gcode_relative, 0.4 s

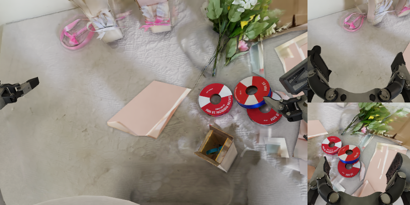R 359 -312 169, 77 46 -44, 51 -86 0, 115. L 457 332 234, 80 -25 -55, -31 -95 -1, 121. Camera 122 -218 855, 31 27 -91, -5 -95 -30

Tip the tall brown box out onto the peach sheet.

T1 G91 G1 X-48.7 Y19.1 Z-24.1 A2.0 B-3.5 C7.2 S109.6
